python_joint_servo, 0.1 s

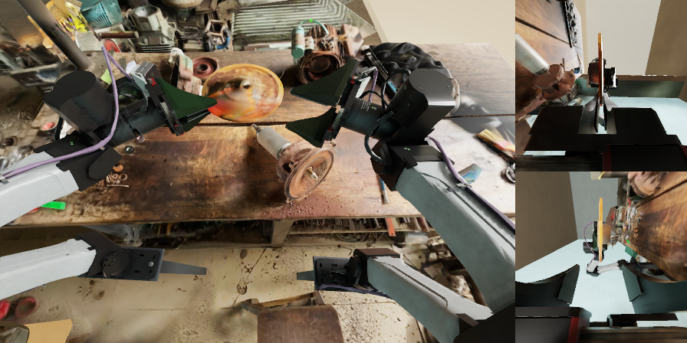R joints 4 66 41 25 -61 90, 272 -122 303, 42 91 -1, -1 0 -100, 87. L joints -26 66 42 24 29 -90, 279 45 305, 57 -82 -2, 2 -1 100, 6. Camera -18 -68 613, 44 4 -89, 5 -100 -2
right.servo_j([0.073, 1.158, 0.709, 0.440, -1.066, 1.575])
right.gripper.move(0.087)
left.servo_j([-0.458, 1.157, 0.729, 0.412, 0.507, -1.575])
left.gripper.move(0.006)

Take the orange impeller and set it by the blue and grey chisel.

right.servo_j([0.182, 1.226, 0.736, 0.502, -0.958, 1.611])
left.servo_j([-0.461, 1.156, 0.728, 0.399, 0.495, -1.573])
left.gripper.move(0.000)
